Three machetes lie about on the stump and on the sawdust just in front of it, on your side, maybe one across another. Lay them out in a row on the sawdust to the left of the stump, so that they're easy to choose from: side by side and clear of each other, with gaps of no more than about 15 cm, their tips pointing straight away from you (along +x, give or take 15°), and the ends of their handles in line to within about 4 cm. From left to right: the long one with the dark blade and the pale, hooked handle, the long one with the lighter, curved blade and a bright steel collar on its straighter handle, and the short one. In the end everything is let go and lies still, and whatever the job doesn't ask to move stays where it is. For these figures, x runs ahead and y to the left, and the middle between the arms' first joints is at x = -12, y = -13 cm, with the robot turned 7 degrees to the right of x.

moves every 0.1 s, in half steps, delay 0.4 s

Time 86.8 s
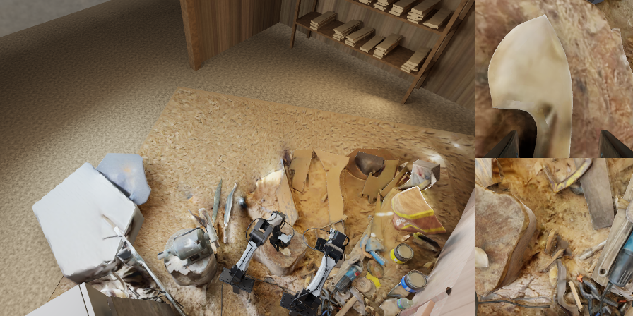C553 R627883390519588543592499461098 L571955412520582446431473433049

L493464531562488523500
L494462533561488522500
L494460533561488520500
L494462534554488517500
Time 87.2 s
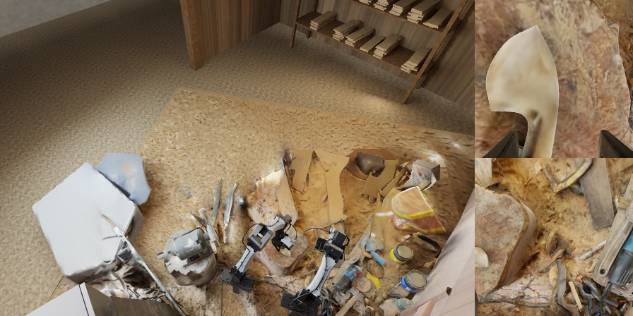C553 R627883390519588543592499461098 L571951409510593465433480428049

L492462535551488514500
L495464536544488509500
L494464534539490507500
L496466534532464504500
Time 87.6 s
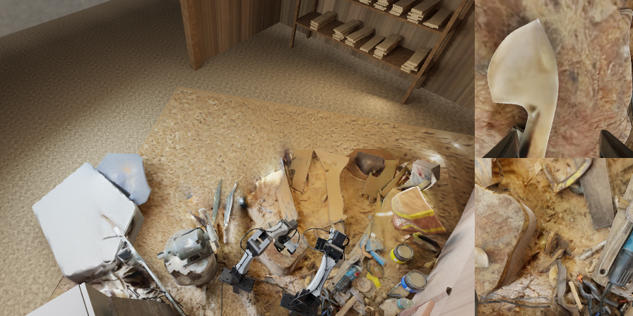C553 R627883390519588543592499461098 L571949409499599486436489424049

L496466532527438499500
L497466530524400498500
L499468527524372496500
L500468525524352496500
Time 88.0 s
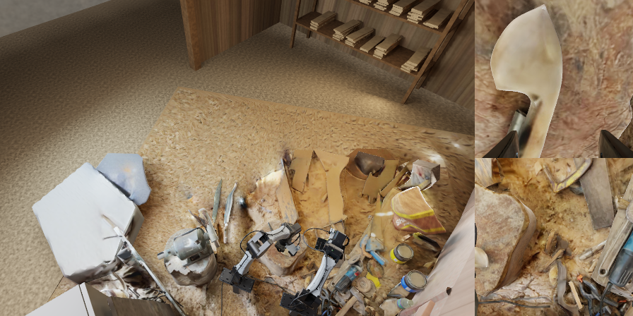C553 R627883390519588543592499461098 L571948409494600495440493420049

L500468525523340494500
L500468525523336494500
L500468525523334494500
L500468525523332494500
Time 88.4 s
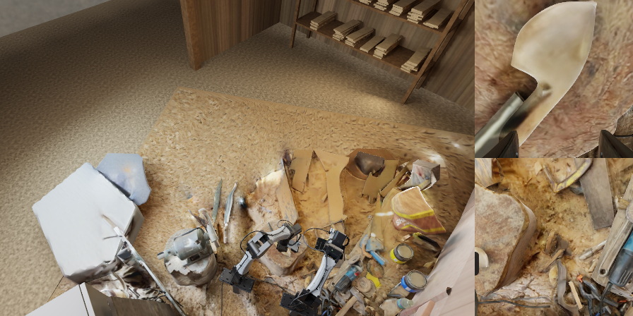C553 R627883390519588543592499461098 L571948409493600497497497400049

L500466525523332494500
L502466524523330494500
L502468524523330494500
L502468524523330494500
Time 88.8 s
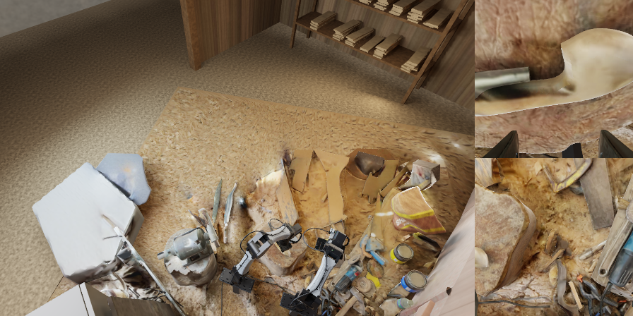C553 R627883390519588543592499461098 L572948410492600496568503427049

L502466524523330494500
L502466524523350494500
L502466524521368495500
L502466524521410495500
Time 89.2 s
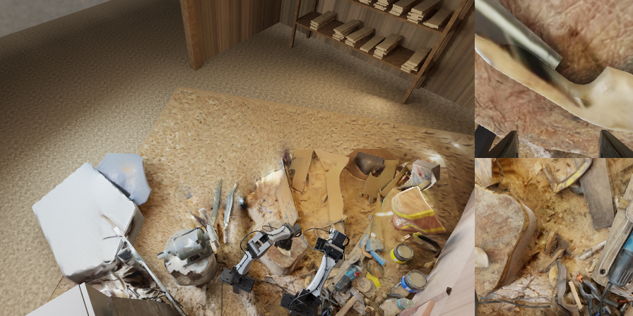C553 R627883390519588543592499461098 L573948410493600496599507488049

L502466524519444493500
L502466524519470493500
L502466524517484494500
L500468525517492496500
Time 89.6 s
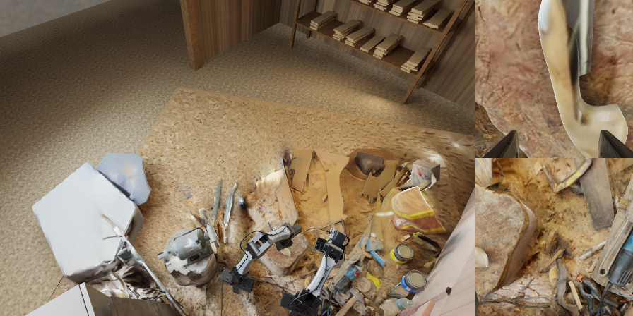C553 R627883390519588543592499461098 L573949411493600495584508553049

L500468523516494496500
L498468523516496496500
L500468523516496496500
L500468523516498496500
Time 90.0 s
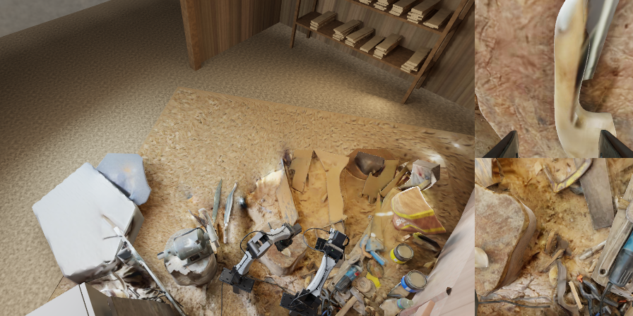C553 R627883390519588543592499461098 L573948411494600496580508560049

L500468523516498496500
L500468523516498496500
L500468523516498496500
L500468523516498496500
L500472523516498496500
L499478519514498498500
L499490513508498500500
